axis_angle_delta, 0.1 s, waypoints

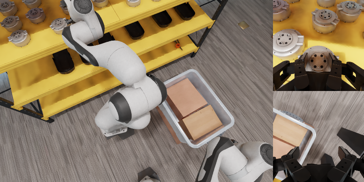R 397 -198 280, 0 1 -100, -87 -50 -1, 85. L 12 776 482, -13 66 -74, 98 19 0, 46. Camera 4 -4 1167, 16 33 -93, 90 -44 0

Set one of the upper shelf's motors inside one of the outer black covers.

right position: 0.0 0.0 0.1; rotation: 0.73 -0.04 -0.69 0.1
left position: 0.1 -0.1 -0.3; rotation: -0.98 -0.01 -0.21 0.8; gripper: 0.3
